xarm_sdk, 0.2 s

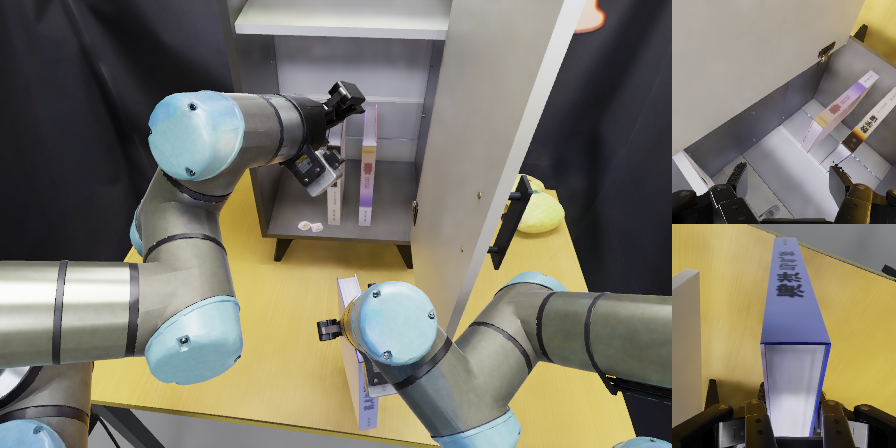R 248 -32 290, 50 8 -86, -20 98 -2, 35. L 435 1 544, 78 -42 -47, -7 68 -73, 70. Camera -116 -4 908, 69 1 -73, 2 -100 0
right.set_servo_cartesian([248.0, -32.0, 290.1, -178.8, 30.3, -167.9])
right.set_gripper_position(342)
left.set_servo_cartesian([435.5, 0.6, 544.1, -122.7, 30.3, -136.3])
left.set_gripper_position(675)

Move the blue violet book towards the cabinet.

right.set_servo_cartesian([267.7, -34.3, 267.7, -179.7, 32.0, -166.9])
right.set_gripper_position(0)
left.set_servo_cartesian([435.4, 0.6, 544.2, -122.7, 30.3, -136.2])
left.set_gripper_position(678)
